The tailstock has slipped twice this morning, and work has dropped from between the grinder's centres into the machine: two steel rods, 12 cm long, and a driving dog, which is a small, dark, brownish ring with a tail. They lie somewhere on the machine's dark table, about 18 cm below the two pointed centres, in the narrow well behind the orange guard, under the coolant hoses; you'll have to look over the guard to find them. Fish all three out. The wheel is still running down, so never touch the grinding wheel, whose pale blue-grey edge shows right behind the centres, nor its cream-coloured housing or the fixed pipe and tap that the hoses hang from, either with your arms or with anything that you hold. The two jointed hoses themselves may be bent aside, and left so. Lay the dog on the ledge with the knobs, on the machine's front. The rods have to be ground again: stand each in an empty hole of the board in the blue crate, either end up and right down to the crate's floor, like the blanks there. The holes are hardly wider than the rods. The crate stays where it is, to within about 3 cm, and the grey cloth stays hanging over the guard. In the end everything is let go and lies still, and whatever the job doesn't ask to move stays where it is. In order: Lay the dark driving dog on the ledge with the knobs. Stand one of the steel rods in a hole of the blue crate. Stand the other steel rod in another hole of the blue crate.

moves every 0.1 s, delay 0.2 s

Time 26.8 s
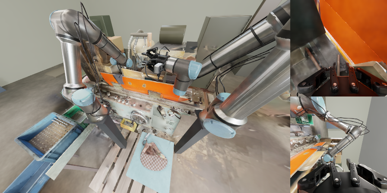C545 R495549385423501564499400500045 L443652460509596473415493448040

hold
hold
hold
L501501502500501500482
L502503504501501500482
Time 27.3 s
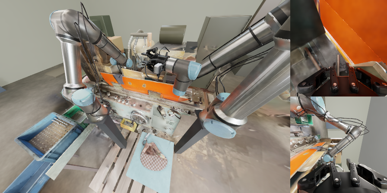C545 R494549385423500564500400500045 L443652460509596472415493448040

L503505506501501500482
L504507507
L504508507501501500494
L504509507
L503510505
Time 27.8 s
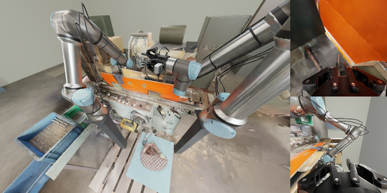C545 R494549384423500564500400500045 L443653461509596473414493449022

L502511504
L501510503
L501509502
L501508502
L501506501
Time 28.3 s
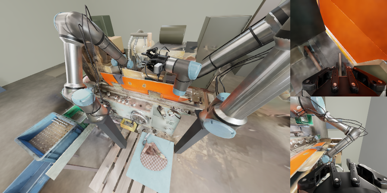C545 R494549385423500564500400500045 L443655462509596473414493449022

L501505501
L501503501
L500502501
L500502500
L500501501500500500478
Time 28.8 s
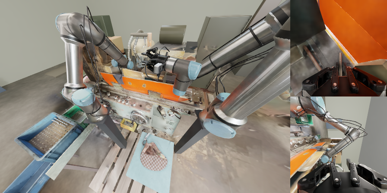C545 R494549385423500564500400500045 L444657462509596473414493449022

L500501501500500500478
L500501501500500500478
hold
L500500501500500500489
L500500500500500500489
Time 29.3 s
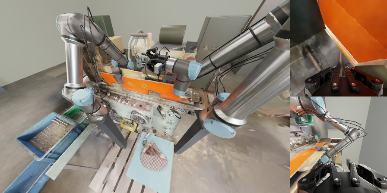C545 R494549385423500564500400500045 L444657462509596473414493449011

L500500500500500500489
hold
L500494497
L500489494
L503470491
L506452489501500502490
L509432490
L511418492502501502490
L511403494502504500490
L510392495502506497490
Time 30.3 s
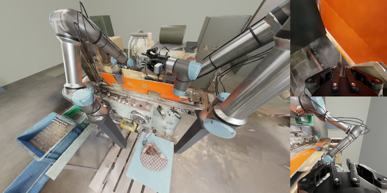C545 R494549385423500564500400500045 L445648460508596473414493449011

L506384495500509495490
L503380494499512494490
R492501502 L498378490497517492490
R485501505500502500500 L494378486495521491490
R463504512500504500500 L487385475494528490490
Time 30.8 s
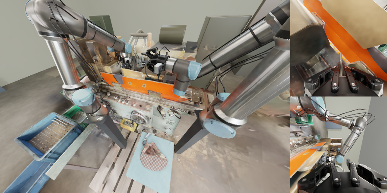C545 R494549385423500564500400500045 L447617459508596474411495456011

R444506519500506500500 L482392465493533488490
R428509524500508500500 L473404449493541485490
R417511527500509500500 L466415435494548482490
R411512528500510500500 L460427424495553479490
R409513529500510500500 L456437416495556477490
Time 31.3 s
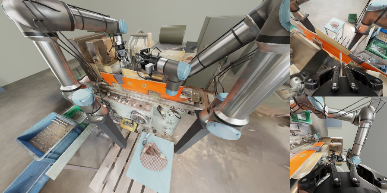C545 R483550389426501568500400500045 L444584452509593465401504485011

R408513529500510500500 L454445411496557475490
R408513529500510500500 L452452408495558474490
R411511535500509500500 L455458412496554475490
R413510541500508500500 L457462417496551476490
R424507547500506500500 L466471434496540480490
